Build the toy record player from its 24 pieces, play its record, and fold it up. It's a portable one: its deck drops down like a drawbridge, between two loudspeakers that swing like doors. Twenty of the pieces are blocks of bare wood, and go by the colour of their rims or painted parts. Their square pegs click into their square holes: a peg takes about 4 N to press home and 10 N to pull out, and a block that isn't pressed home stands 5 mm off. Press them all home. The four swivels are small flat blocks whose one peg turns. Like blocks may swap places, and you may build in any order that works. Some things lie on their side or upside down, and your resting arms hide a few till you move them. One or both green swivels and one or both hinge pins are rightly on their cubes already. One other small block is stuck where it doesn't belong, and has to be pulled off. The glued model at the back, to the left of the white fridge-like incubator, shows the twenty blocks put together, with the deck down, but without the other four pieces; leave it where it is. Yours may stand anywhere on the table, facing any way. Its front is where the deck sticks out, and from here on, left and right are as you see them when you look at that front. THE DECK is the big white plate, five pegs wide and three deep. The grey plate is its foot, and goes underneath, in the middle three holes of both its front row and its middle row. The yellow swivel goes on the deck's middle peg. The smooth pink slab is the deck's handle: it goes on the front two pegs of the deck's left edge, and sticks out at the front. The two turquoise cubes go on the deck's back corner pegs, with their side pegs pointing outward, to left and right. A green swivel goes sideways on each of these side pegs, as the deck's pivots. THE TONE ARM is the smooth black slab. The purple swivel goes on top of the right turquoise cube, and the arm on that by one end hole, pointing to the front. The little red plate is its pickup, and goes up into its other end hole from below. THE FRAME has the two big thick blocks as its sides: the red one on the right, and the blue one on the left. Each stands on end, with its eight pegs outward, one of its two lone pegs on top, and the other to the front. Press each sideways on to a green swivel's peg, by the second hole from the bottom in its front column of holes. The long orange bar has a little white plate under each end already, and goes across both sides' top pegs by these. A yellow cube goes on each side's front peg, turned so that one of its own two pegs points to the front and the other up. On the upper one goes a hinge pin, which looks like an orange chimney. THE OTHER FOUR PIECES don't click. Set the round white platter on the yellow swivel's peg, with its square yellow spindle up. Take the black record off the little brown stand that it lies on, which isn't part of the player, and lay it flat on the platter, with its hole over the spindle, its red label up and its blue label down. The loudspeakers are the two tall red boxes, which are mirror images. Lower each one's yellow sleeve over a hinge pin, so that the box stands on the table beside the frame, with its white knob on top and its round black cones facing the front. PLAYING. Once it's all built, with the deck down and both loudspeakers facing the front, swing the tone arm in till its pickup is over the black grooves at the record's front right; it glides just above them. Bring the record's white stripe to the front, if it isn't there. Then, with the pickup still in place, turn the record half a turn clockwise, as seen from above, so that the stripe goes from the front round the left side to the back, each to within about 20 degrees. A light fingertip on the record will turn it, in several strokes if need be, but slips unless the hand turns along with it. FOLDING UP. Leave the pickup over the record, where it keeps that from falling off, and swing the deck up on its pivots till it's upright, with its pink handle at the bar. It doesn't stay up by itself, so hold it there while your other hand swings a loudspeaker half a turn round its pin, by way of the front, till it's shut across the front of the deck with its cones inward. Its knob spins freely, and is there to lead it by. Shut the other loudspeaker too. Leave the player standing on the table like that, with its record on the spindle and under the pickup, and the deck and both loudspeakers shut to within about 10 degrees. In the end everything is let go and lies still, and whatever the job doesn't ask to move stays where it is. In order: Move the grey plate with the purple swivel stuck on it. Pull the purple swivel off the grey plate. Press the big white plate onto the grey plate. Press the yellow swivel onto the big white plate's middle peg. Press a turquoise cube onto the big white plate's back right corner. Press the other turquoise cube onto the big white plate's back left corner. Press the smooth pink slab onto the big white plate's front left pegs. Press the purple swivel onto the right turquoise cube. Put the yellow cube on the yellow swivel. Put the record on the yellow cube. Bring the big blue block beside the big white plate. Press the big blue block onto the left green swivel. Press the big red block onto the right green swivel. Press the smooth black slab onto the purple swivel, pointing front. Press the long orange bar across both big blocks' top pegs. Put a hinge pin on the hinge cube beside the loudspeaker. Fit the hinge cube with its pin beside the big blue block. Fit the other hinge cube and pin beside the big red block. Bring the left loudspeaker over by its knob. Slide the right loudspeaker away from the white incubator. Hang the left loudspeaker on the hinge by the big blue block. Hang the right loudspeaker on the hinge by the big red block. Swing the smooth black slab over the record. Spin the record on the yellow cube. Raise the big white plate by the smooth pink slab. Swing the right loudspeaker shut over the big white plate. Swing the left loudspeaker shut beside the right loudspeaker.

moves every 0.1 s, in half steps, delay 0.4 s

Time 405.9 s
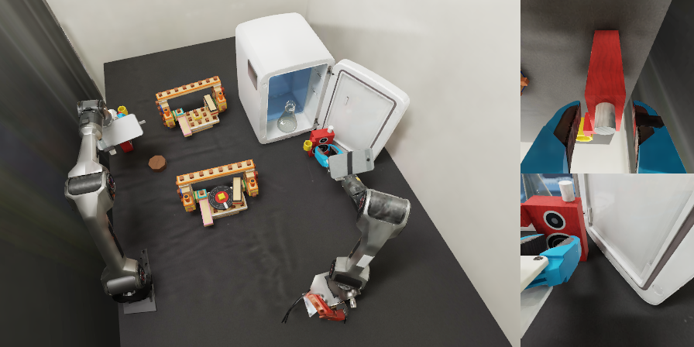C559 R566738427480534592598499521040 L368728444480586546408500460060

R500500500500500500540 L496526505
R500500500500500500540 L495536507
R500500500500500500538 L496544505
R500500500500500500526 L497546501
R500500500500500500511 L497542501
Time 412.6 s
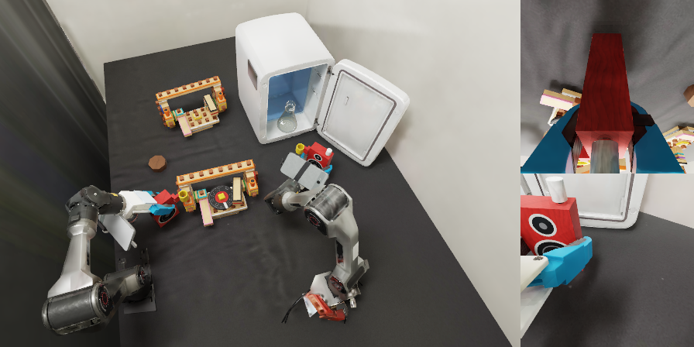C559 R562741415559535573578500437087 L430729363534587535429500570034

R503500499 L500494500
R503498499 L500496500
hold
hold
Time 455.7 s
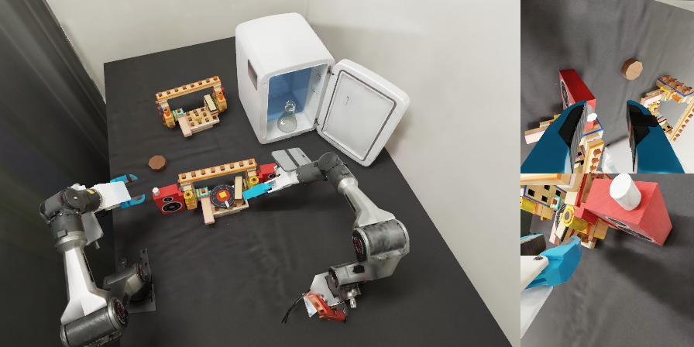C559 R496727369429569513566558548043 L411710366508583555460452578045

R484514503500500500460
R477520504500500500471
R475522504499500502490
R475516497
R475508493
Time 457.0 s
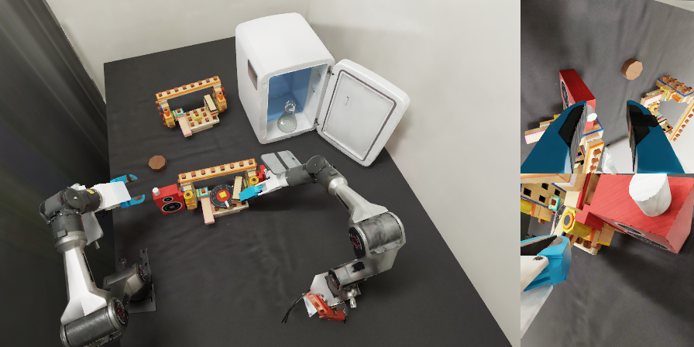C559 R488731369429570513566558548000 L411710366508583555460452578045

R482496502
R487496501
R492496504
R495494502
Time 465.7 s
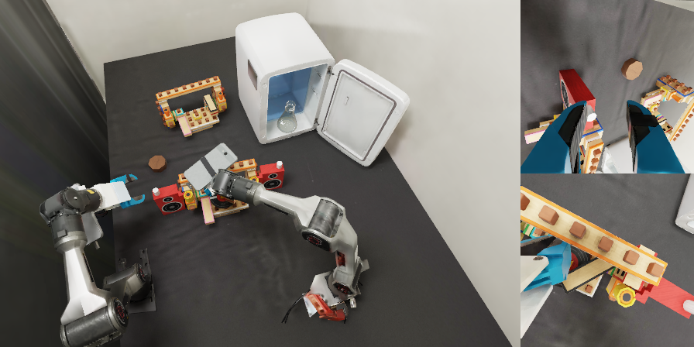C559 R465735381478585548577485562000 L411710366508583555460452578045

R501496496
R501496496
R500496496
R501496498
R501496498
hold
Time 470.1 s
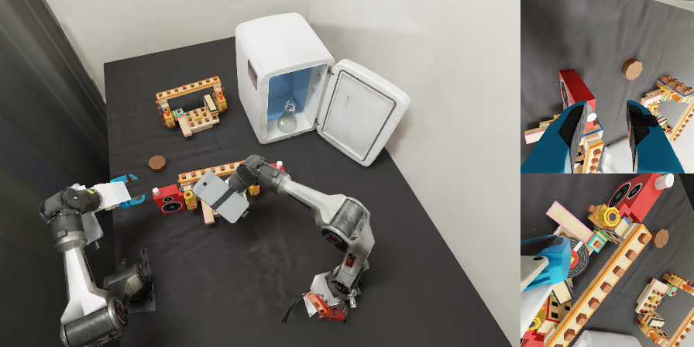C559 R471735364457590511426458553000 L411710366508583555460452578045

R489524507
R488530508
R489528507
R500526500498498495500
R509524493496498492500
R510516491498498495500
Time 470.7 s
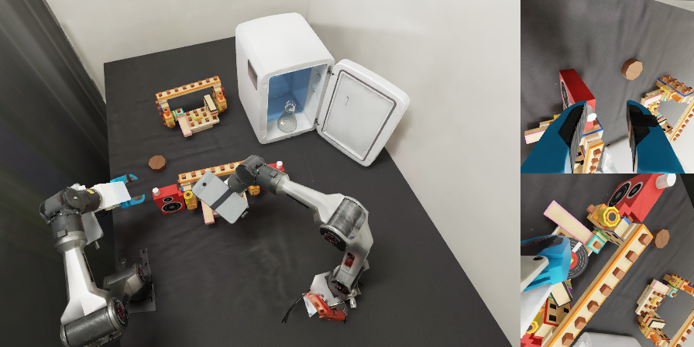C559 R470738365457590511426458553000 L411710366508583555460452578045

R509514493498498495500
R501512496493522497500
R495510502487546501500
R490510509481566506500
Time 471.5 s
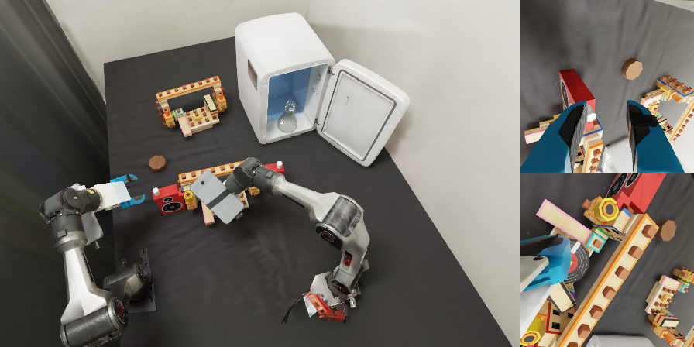C559 R468740366458590514438461568000 L411710366508583555460452578045

R495512524483574511500
R499512525483574511500
R503512527485574511500
R507514526484574513500
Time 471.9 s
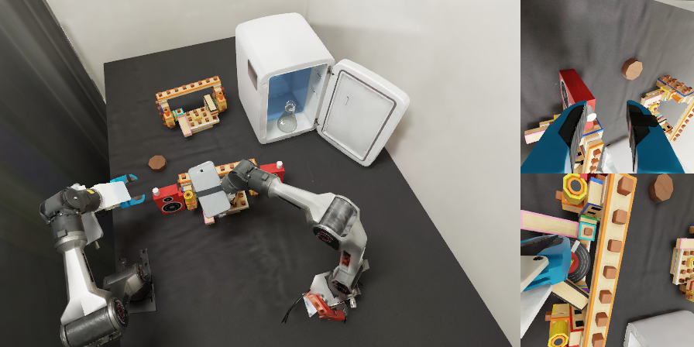C559 R465739369459589522474465590000 L411710366508583555460452578045

R510514525484574513500
R512514524486574514500
R515514523486574514500
R521516525486574514500
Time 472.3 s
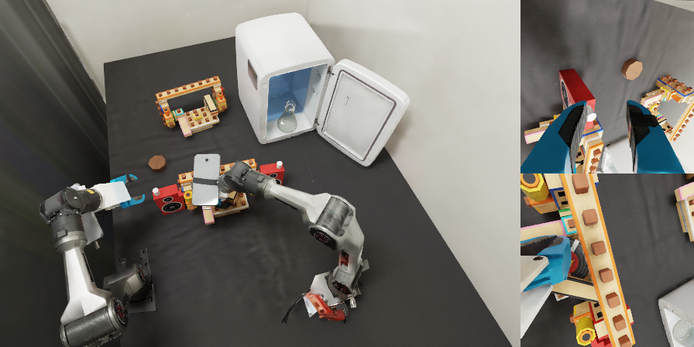C559 R464739373462587531515473595000 L411710366508583555460452578045

R524516522486574516500
R520516514490552509500
R518516504495528502500
R509500503501508498500
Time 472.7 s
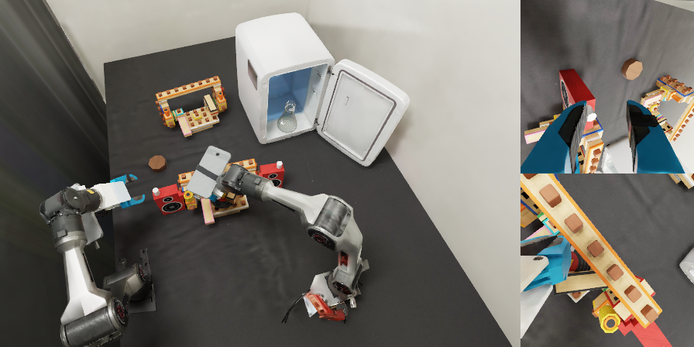C559 R464738378467586539554483582000 L411710366508583555460452578045

R500484504504502500500
R501478503
R502472501
R500476500
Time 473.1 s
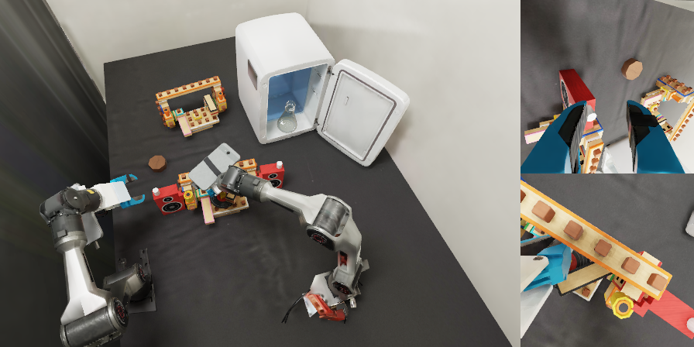C559 R465738381470585543572490569000 L411710366508583555460452578045

R498478499
R498482499
R496482499
R498484499
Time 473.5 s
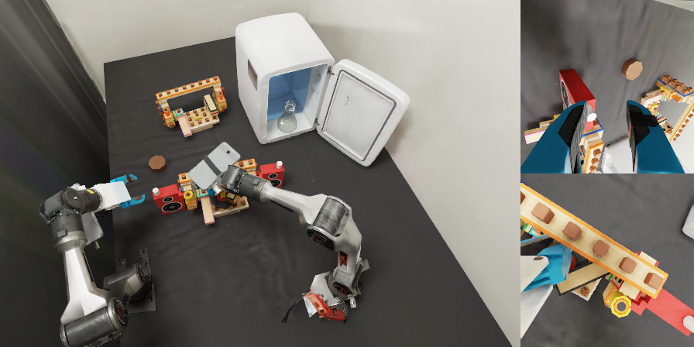C559 R465737381471585544572489568000 L411710366508583555460452578045

R498484499
R498484499
R500486500
R499490502
R499492502
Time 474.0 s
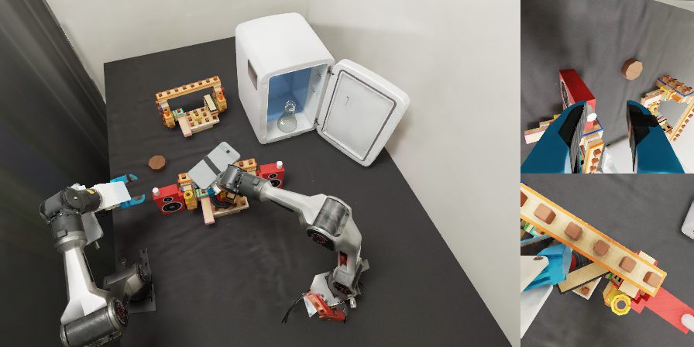C559 R465737381472585544572489569000 L411710366508583555460452578045

R499496502
R499496502
hold
hold
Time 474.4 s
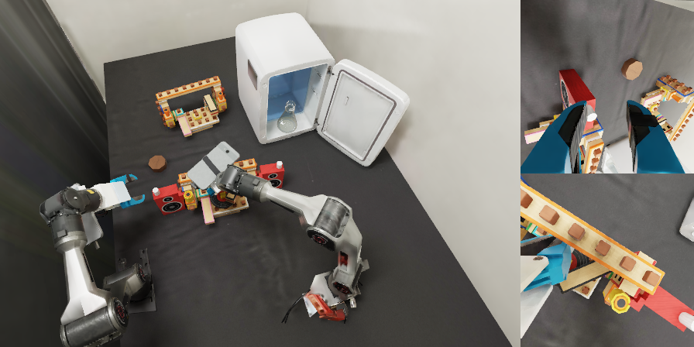C559 R465736381472585544572488569000 L411710366508583555460452578045

hold
R504486495 L532502499501518503460
R509472488 L565502499500536504460
R515454478 L598504496498556510469
R520446469 L614506491497564514489
R529444464496500499500 L614508485496566518500
R538446461495502496500 L605516482495564519500
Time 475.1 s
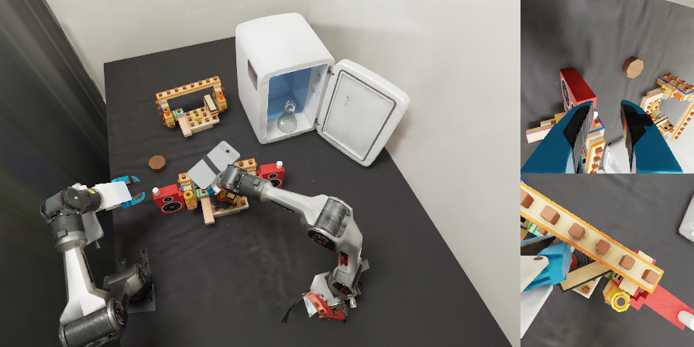C559 R466733380471585545572488568000 L415710366511583555467451581011

R568462478491514497500 L594524477493560523500
R591480491487524500500 L588528477495558526500
R613490506486534503500 L576536475495554530500
R632496517485542505500 L566542473498552533500
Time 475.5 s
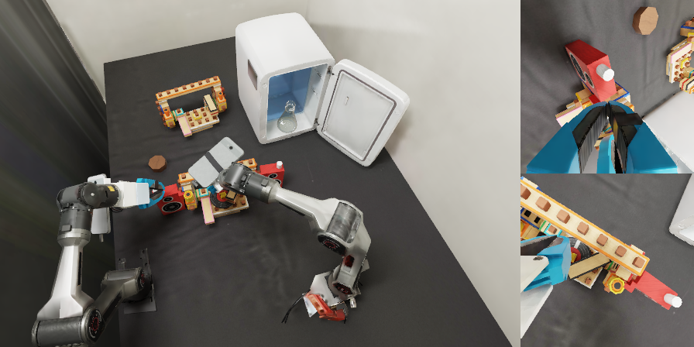C559 R469722377471584546573489567000 L435711363524585546503451587000

R640500531486546508500 L553550473502550539500
R643502541489548511500 L542556473505548543500
R633512550493544508500 L531560475510548547500
R621518554493540506500 L518564475516550549500
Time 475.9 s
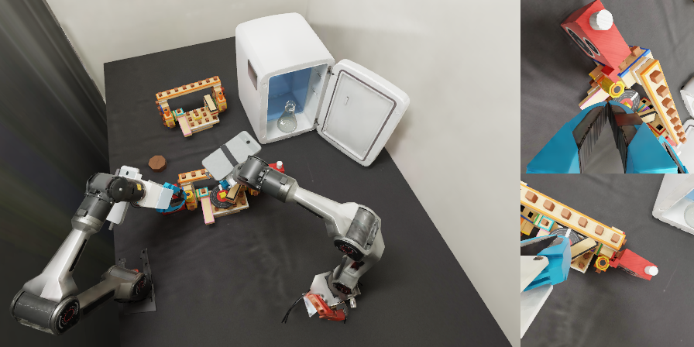C559 R485715378475584547582492556000 L449717358524591534540459582000

R596520553496532505500 L508568473522552551500
R581520547498526506500 L499568474526556550500
R561516536500518504500 L497564480534560547500
R547512528500512504500 L496558483539566544500
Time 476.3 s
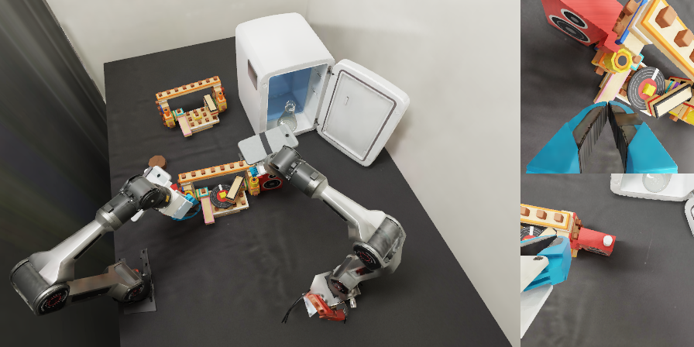C559 R508713387484585551594497534000 L456726352512594532571469564000

R525512514 L499552487541568539500
R509514505 L502546490543570533500
R499516497 L508542495540566525500
R497516497 L512538496535564520500
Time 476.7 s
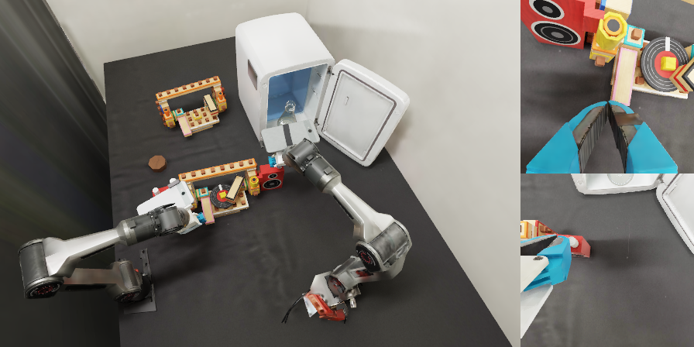C559 R520713395489583554598499520000 L457737347501589545594483531000

R498516495 L514534509524544511500
R498516495 L509534521515526506500
R497514497 L505522521509512503500
R499508497 L500512513505506504500
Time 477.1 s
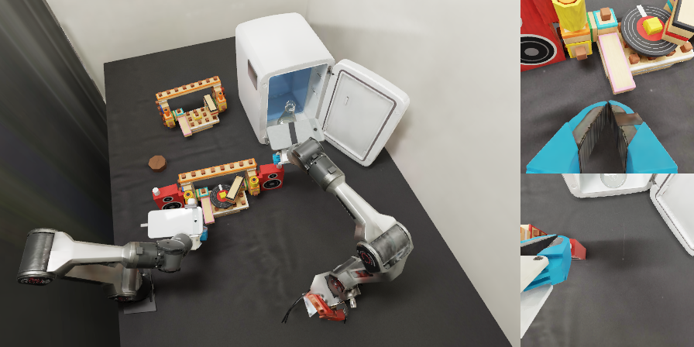C559 R522713396489583555598500519000 L458745344509579561599497490000

R498506499 L492504510
R500504500 L488504508
L488504508
L488504508
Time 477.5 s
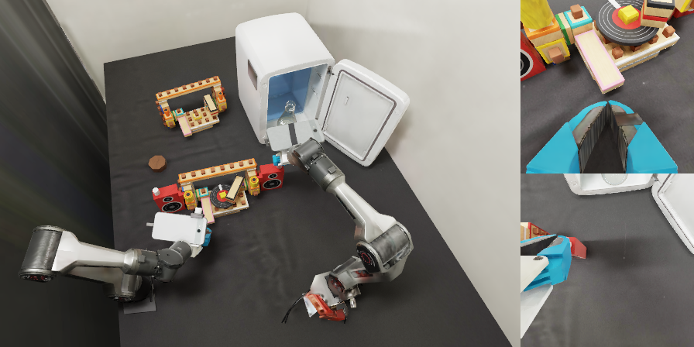C559 R521714395489584554598501520000 L460749346516575564598498478000

L490504505
L492502504
L495502502
hold
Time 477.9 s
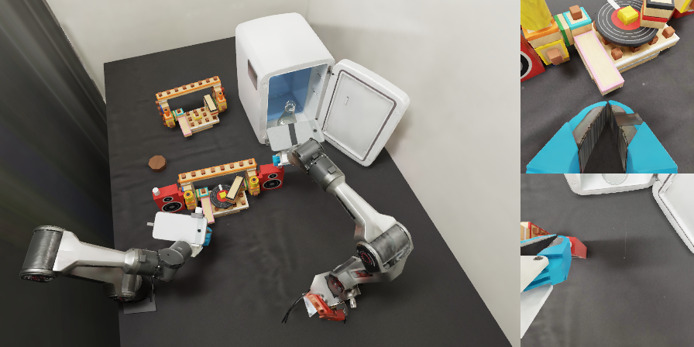C559 R521715395488584554598501520000 L460749346515575564598499479000

hold
hold
hold
hold
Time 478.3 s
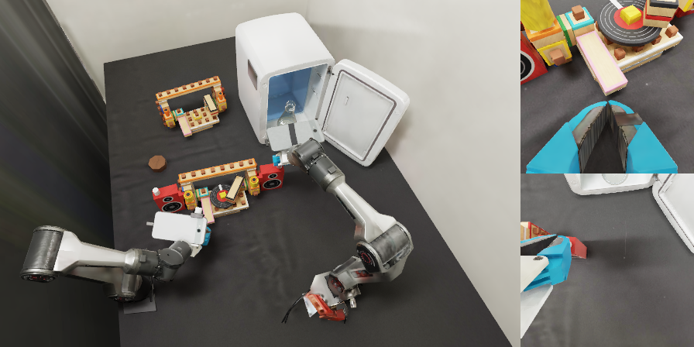C559 R521715395489584554598501520000 L459749347514575565598500478000

hold
L503510510
L504520518
L507524522
L510522519
L511504511
L509488503499498497500
L509474499
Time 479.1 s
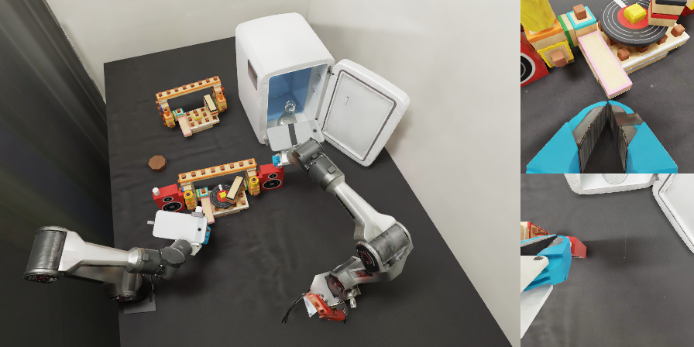C559 R521715395489584553598501520000 L459752349513575565598502479000

L511464498498496495500
L513452500498490493500
L515444506497486490500
L515436512498482489500
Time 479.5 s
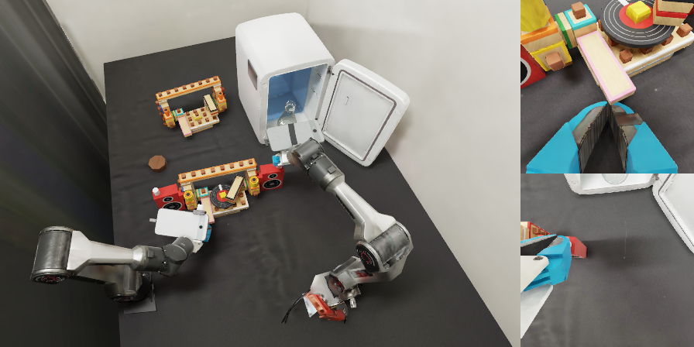C559 R521715395489584553598501520000 L459753351512575565598502479000

L517430517499482485500
L518428522500478483500
L517424528501476481500
L513424533502474477500
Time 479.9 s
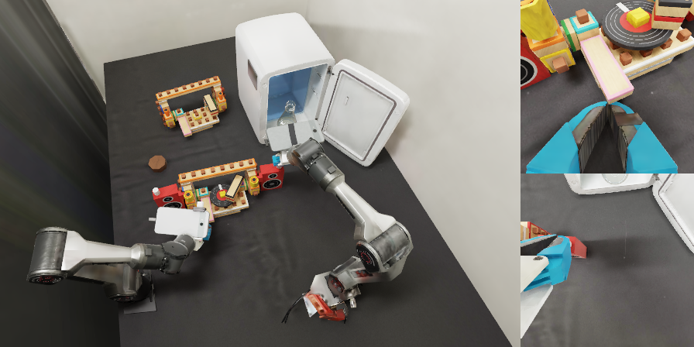C559 R521715395489584553598501520000 L459747350509577563599500486000

L509426533501472475500
L506432534500470472500
L506434536498468471500
L504442536499464470500
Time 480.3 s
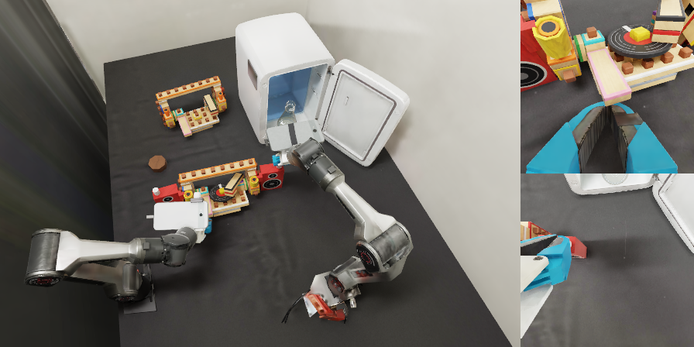C559 R521715395489584553598501520000 L460738353506577563600492500000

L502448535499462468500
L501452537499458463500
L501454539499454461500
L500458540498450459500
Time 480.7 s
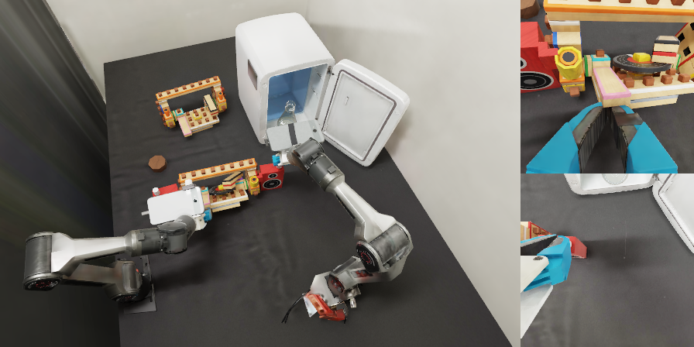C559 R521715395489584553598501520000 L460731358504578563597482515000

L501460543499448457500
L501468539499454461500
L502474535500460466500
L505480527500468472500
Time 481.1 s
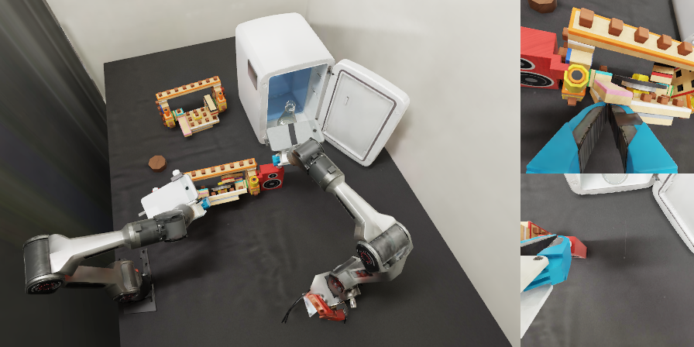C559 R521715395489584553598501520000 L460726364503577563586466538000

L509482522500474477500
L511484515501484481500
L513484511502490484500
L512486507502494488500
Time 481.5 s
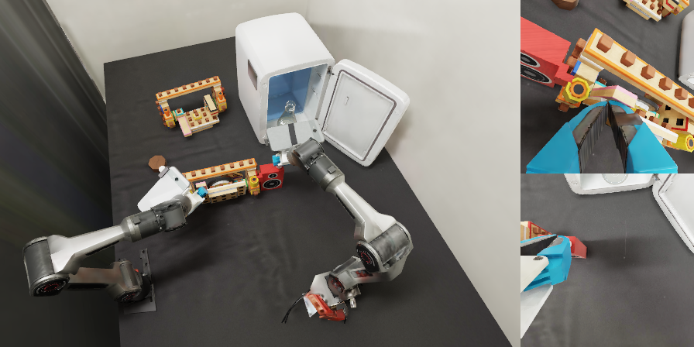C559 R521715395489584553598501520000 L458723370499577563567454558000

L513486505502496490500
L514488503501498492500
L514488503501498492500
L512488502501498492500
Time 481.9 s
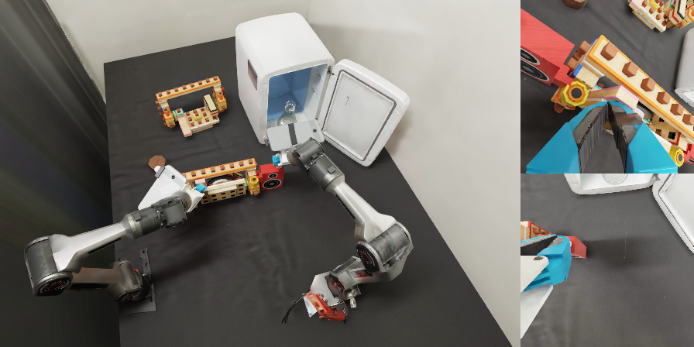C559 R521715395489584553598501520000 L458723372499577563562451561000

L510490502
L506494500
L504496501
hold
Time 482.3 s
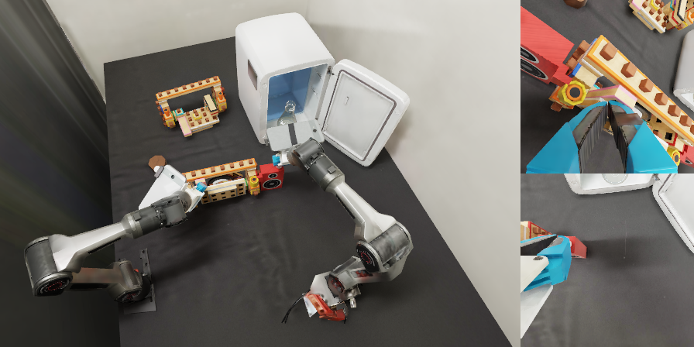C559 R521715395489584553598501520000 L458722372500577563560450562000

hold
hold
hold
R500500500500500500540
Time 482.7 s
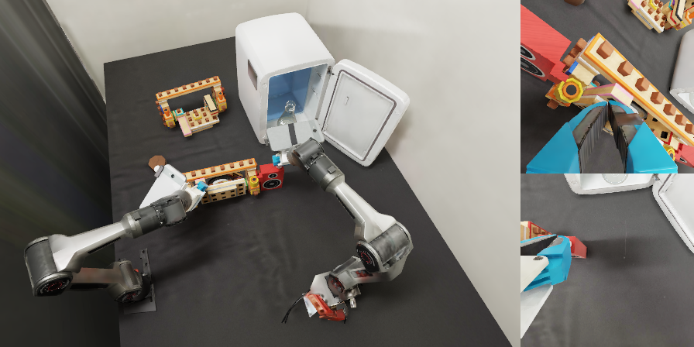C559 R521715395489584553598501520000 L459722372501577563559449562000

R500500500500500500540
R500510504500500500530
R500522506498500499511
R501530509
R499532508
R497528507
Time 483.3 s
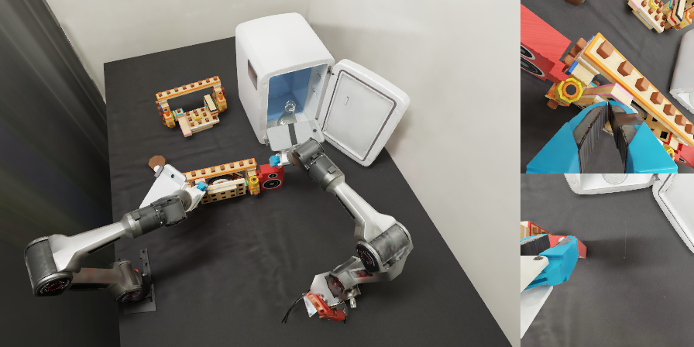C559 R521715395489584553598501520039 L459722372501577563559448562000

R495522507
R496514505
R497510503
R497506501
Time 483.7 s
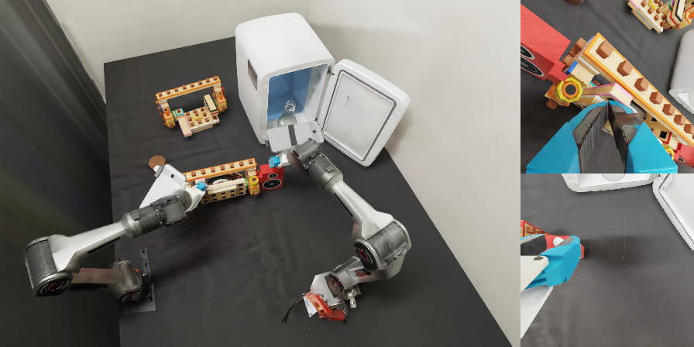C559 R522719396490585552598500519040 L459722372501577563559448562000

R497506501
R497506501
R497506501
R498504499
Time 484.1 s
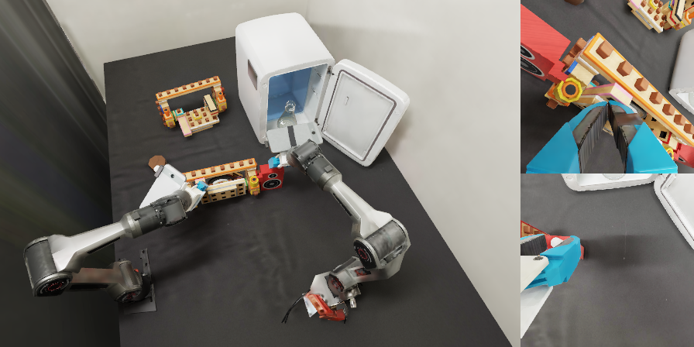C559 R522720397489584553598500520040 L459722372501577563559448562000

hold
hold
hold
R500498500500500500460
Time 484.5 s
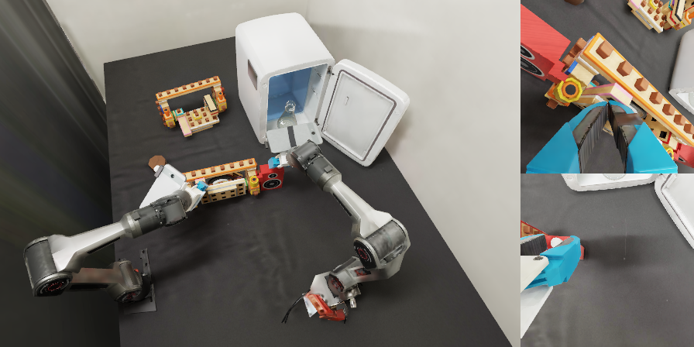C559 R522721397489584553598500520040 L459722372501577563559448562000

R500500500500500500460
R500498500500500500474
R500498500500500500484
R500500500500500500484
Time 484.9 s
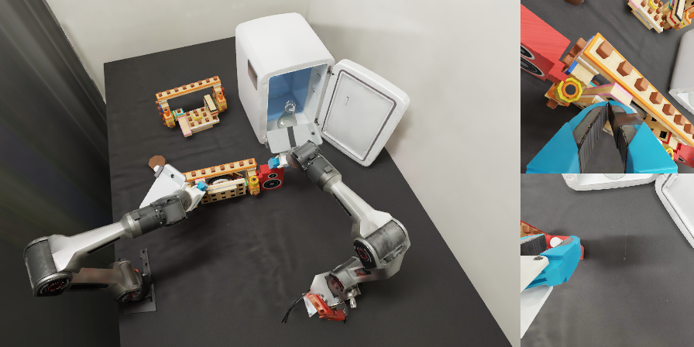C559 R522721397489584553598500520026 L459722372501577563559448562000

R500500500500500500484
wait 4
R506498485501496498490
R511498470501492498490
R517500449501484498490
R521500431499480497490
R512500423500474500490
